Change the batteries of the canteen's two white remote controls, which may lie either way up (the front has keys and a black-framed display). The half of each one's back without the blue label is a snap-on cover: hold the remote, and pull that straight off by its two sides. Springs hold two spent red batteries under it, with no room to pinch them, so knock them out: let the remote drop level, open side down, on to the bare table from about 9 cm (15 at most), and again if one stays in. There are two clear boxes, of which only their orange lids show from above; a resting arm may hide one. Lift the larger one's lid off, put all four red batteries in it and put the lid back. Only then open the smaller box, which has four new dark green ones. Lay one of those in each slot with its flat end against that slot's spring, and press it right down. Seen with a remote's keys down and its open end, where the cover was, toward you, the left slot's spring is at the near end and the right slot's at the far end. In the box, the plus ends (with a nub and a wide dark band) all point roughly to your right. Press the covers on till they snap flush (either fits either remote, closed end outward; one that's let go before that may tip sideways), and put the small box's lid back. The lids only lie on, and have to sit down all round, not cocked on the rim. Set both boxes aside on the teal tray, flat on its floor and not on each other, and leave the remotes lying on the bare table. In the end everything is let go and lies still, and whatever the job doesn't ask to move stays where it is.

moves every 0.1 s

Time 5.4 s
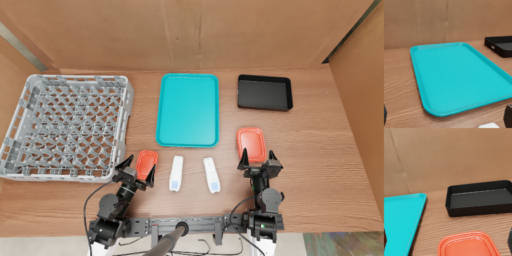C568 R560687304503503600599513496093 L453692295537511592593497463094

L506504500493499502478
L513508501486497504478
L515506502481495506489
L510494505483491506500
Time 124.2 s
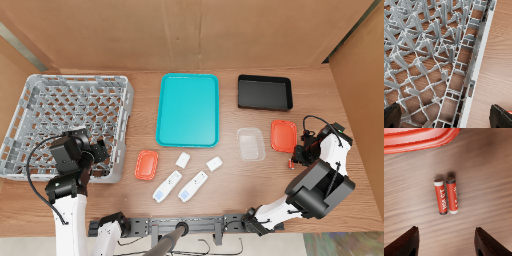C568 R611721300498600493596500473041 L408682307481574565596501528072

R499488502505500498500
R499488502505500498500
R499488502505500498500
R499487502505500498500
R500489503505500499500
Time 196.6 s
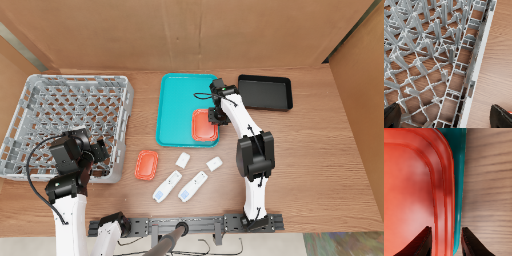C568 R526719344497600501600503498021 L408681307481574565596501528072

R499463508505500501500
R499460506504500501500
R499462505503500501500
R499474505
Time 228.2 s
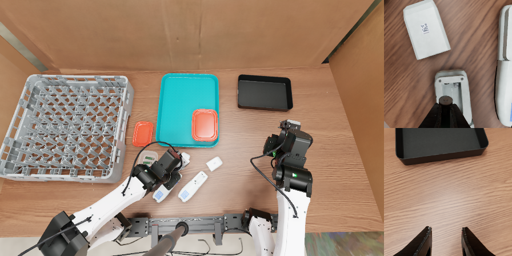C568 R575679314519570569597498475021 L479718287522595522570501429009

L501503501501490497492
L500504502501494498492
L499506501501496500492
L500506501
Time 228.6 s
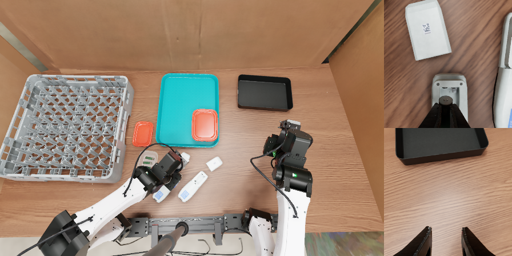C568 R575679314519570569597498475021 L480720287523594524574499433009

L500508501
L499509501
L498507501
L498503501
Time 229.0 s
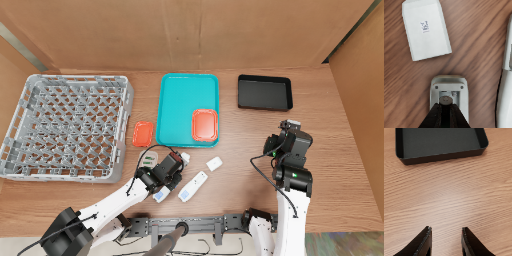C568 R575679314519570569597498475021 L480723287522594524575500434009

hold
L499499502
hold
L499499502
hold
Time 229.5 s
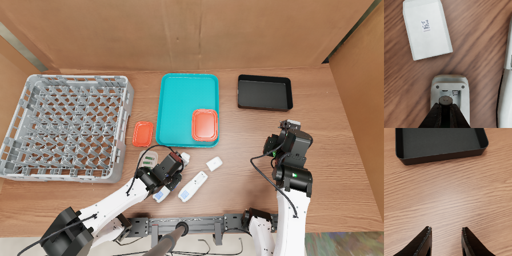C568 R575679314519570569597498475021 L480723287522594525575500434009

hold
hold
hold
L501505501502499499492
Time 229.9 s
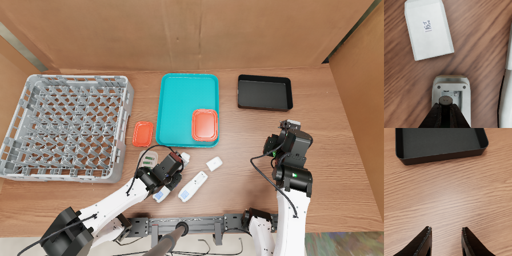C568 R575679314519570569597498475021 L480723288521594525575501434009

L501509502
L500512500502499501492
L498512498
L497511497
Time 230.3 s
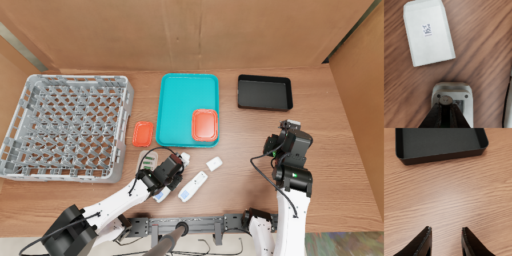C568 R575679314519570569597498475021 L480726288522593529576502435009

L497509497
L497508496
L497508495
L497507495
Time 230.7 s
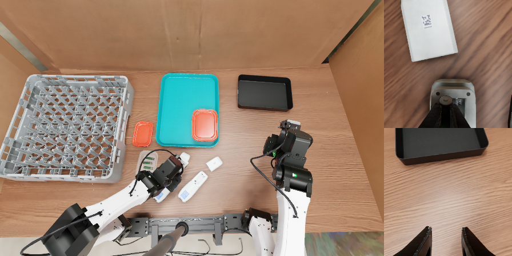C568 R575679314519570569597498475021 L479728288522593529576502435009

L498504497
L500502498
L500501499
hold
